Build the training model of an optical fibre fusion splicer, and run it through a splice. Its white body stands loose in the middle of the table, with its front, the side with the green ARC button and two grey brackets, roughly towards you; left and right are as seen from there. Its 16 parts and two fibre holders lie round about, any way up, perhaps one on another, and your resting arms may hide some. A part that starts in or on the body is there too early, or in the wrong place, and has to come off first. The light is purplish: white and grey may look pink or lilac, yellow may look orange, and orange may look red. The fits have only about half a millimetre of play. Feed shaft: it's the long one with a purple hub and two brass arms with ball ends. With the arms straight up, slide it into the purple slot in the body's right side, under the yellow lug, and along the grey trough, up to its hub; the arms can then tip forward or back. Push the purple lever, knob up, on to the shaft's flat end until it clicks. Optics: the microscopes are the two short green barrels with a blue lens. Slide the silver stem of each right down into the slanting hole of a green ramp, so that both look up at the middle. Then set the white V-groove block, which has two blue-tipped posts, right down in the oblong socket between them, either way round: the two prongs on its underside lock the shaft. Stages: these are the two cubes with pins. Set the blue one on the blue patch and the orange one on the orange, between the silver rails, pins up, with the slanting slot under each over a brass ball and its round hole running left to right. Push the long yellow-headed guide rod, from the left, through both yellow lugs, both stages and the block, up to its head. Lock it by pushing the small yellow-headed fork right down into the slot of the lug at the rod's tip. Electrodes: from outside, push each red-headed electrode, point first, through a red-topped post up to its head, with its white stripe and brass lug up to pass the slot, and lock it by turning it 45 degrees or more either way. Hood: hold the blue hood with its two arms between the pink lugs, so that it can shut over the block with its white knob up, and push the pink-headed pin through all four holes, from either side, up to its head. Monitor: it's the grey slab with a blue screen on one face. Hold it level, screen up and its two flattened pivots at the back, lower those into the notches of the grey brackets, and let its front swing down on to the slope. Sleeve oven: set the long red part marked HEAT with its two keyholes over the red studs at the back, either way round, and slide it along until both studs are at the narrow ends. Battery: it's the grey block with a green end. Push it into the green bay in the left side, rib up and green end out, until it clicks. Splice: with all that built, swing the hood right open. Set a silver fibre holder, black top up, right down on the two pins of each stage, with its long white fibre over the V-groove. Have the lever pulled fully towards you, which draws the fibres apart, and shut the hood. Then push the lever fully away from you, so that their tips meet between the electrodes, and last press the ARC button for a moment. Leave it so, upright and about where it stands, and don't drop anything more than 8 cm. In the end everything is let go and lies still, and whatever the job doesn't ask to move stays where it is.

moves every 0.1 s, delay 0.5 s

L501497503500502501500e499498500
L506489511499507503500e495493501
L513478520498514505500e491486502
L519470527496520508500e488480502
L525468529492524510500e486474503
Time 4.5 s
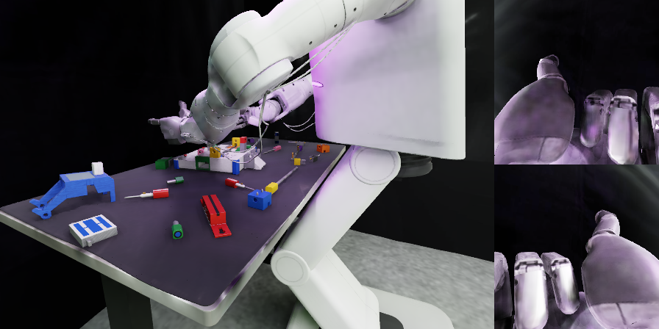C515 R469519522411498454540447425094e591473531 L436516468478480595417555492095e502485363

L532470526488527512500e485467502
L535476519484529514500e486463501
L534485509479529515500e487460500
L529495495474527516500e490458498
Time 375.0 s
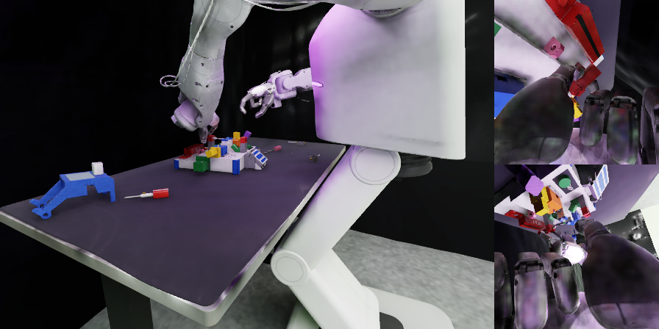C515 R503518499471582451596525487036e617469537 L460537479463577551521453586016e491450385

L500499501483500506490
L501500501483500506490
L501500501490500503490
hold
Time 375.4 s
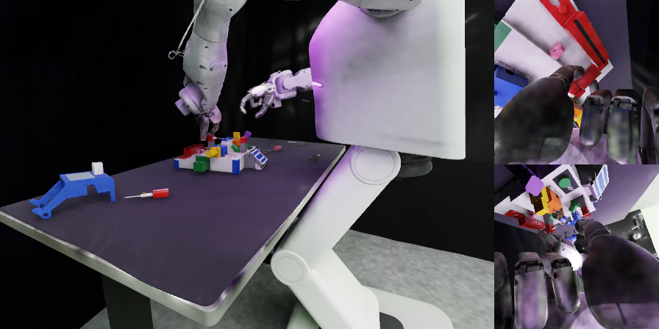C515 R503518499471582451596525487036e617469537 L460537479457585529524479595016e493441392

hold
hold
hold
L500500500500500500521
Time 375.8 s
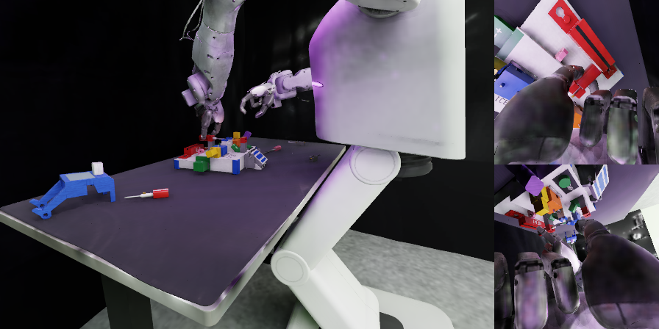C515 R503518499471582451596525487036e617469537 L460537479451586511524502597016e495437399

L500500500500500500521
L500500500500500500514
hold
hold
hold
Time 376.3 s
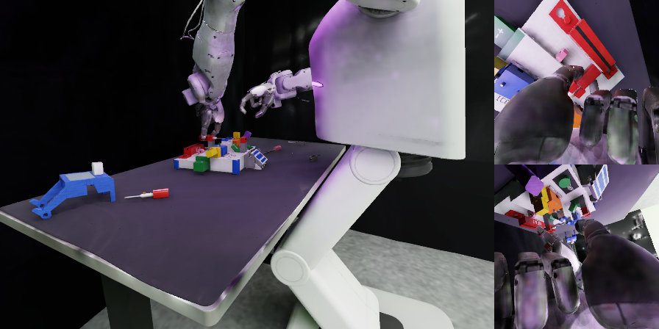C515 R503518499471582451596525487036e617469537 L460537479451586511524502597019e496436400

hold
L501494500
L502489500
L502487499
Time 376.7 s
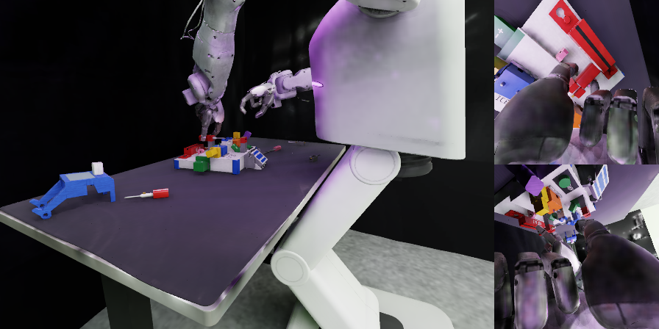C515 R503518499471582451596525487036e617469537 L460537479451586511524502597033e496436400

L503487499
L503486499
L502489499
L501495499
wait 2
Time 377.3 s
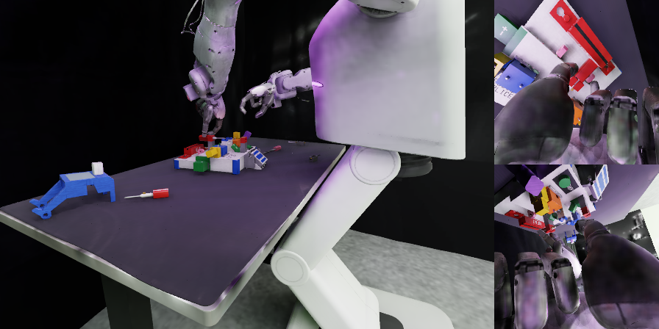C515 R503518499471582451596525487036e617469537 L462532479451586511524502597033e496433398

hold
hold
L493494490499498499500e498495492
L483484472499494496500e496487476
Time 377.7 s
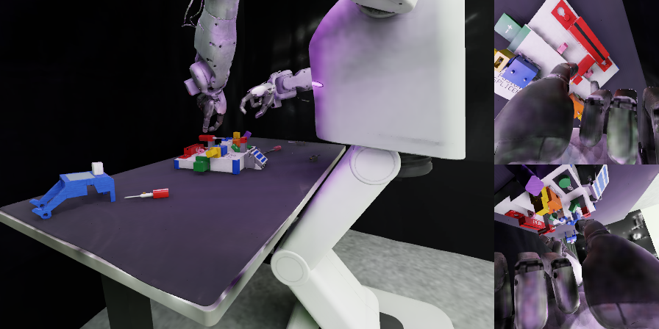C515 R503518499471582451596525487036e617469537 L462529479451586511524502597033e496430396

L483481468500493495500e496486473
L492490484500497498500e499492486
L498498497
hold
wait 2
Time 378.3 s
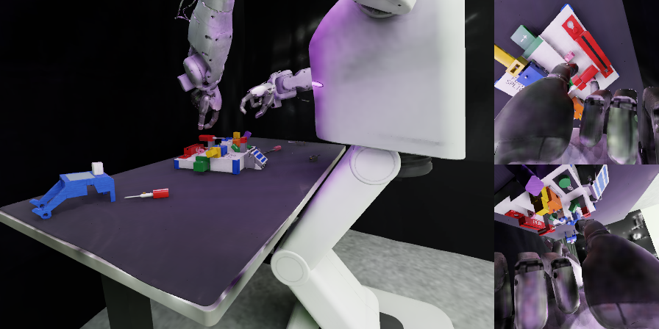C515 R503518499471582451596525487036e617469537 L458524470454589507518502598033e495427392

L493507484500497497500e498502493
L477524444500489491500e493508475
L464543397501479484500e489515454
L468552366502473481500e491520441
L483551359503471482500e497520439
L498542377504474486500e502518447
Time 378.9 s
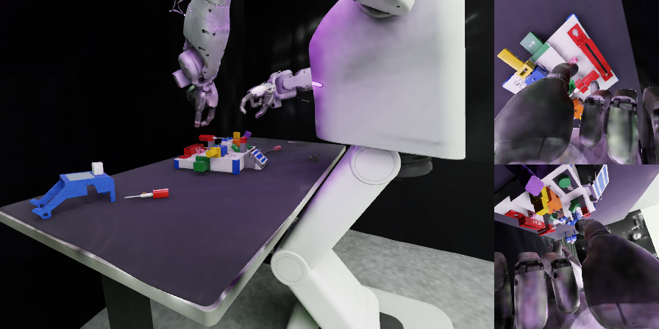C515 R503518499471582451596525487036e617469537 L456525467456589506516501599033e494427385

L505526422503483492500e504512466
L503509470501494497500e502505487
L500501495
hold
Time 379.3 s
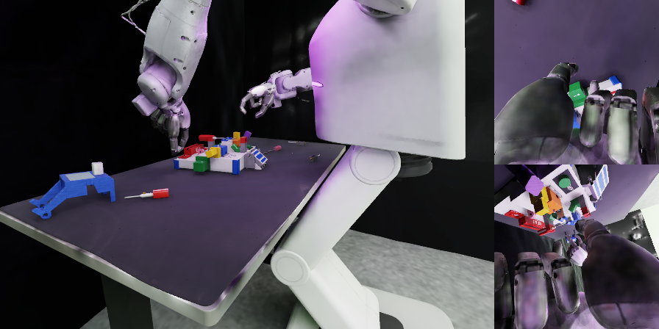C515 R503518499471582451596525487036e617469537 L445545415480598497480499598033e492432369

hold
hold
L500503500500500500495
L499506500500500500495
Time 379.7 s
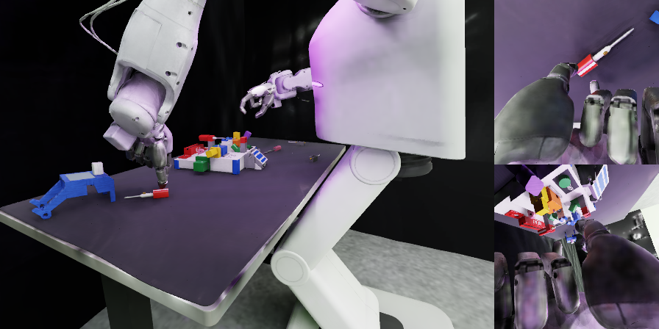C515 R503518499471582451596525487036e617469537 L446552395487599497466498594033e493436357

L499506500
L499505501
L499505501
L499505500
L499503500
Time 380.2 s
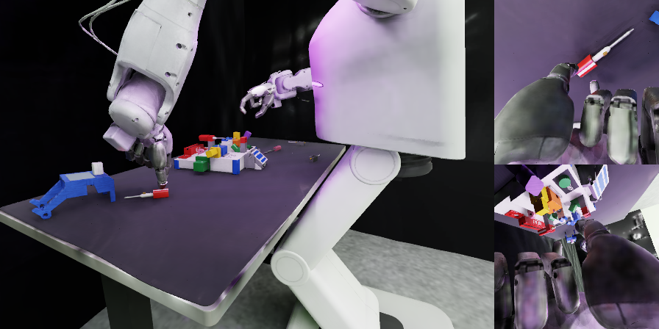C515 R503518499471582451596525487036e617469537 L446553395487599497466499594031e493437358

L500502501
L500503501
L499504500
L499504500
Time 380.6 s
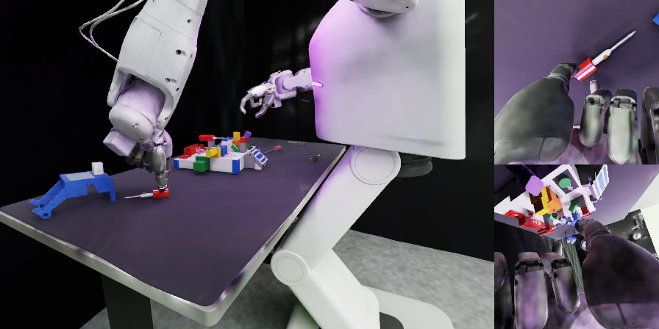C515 R503518499471582451596525487036e617469537 L446555395487599497466499594030e492439359

L500503500
L499503500
L499503500
L500504500
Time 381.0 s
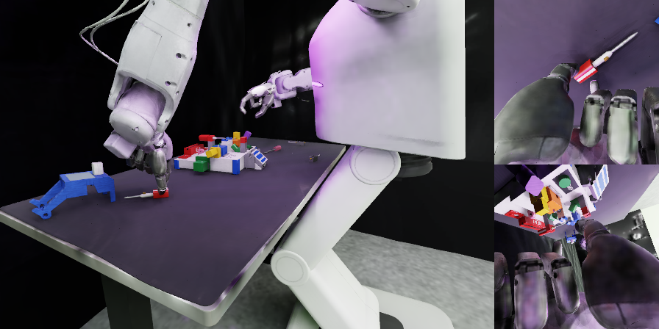C515 R503518499471582451596525487036e617469537 L446556395487599497466499594030e492440359

L499504500
L499503500
L500502501
hold
